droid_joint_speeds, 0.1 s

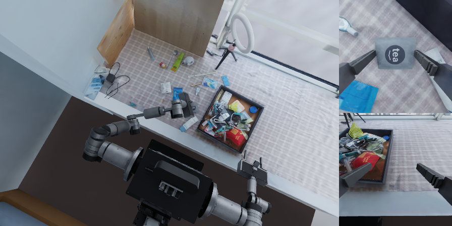R joints 64 -70 -68 -137 28 64 1, 316 -407 135, 78 -1 -62, -1 -100 0, 92. L joints -112 -100 144 -87 -10 82 -6, 463 43 22, 28 -33 -90, -78 -63 -1, 77. Camera 99 51 1408, 18 9 -98, 43 -90 0

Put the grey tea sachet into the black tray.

[0.00, 0.00, 0.00, 0.00, 0.00, 0.00, 0.00, 0.00, -0.29, -0.10, 0.01, -0.20, -0.23, 0.38, 0.13, 0.21]
